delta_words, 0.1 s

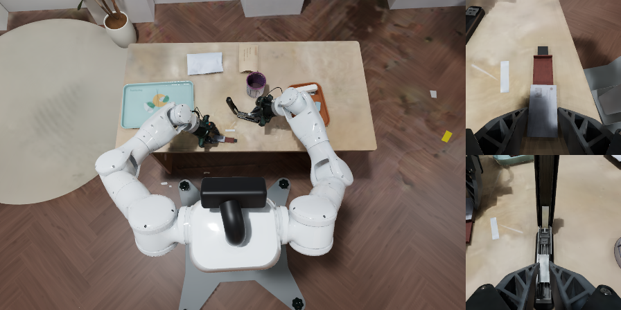R 87 1138 549, -60 78 19, 30 0 95, 10. L -81 1176 451, 59 80 -8, -14 0 -99, 30. Camera 1189, -1 95 30, 100 1 0

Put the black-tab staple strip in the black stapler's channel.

R right 2 down 4 cw 1 close 4 L right 0 close 10
